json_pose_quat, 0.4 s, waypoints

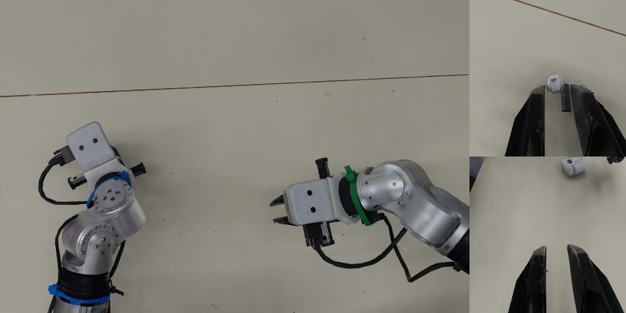R 239 -49 136, -2 74 -67, 97 17 16, 14. L 359 212 48, 68 32 -66, 41 -91 -2, 18. Camera 81 17 940, 28 -1 -96, -4 -100 0
{"right": {"position": [0.239, -0.049, 0.136], "rotation": [0.261, -0.563, -0.720, -0.312], "gripper": 0.014}, "left": {"position": [0.359, 0.212, 0.048], "rotation": [0.093, -0.893, -0.186, -0.399], "gripper": 0.018}}

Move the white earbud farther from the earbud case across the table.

{"right": {"rotation": [0.261, -0.563, -0.719, -0.313]}, "left": {"position": [0.334, 0.163, 0.055], "rotation": [-0.014, -0.915, 0.038, -0.402], "gripper": 0.004}}
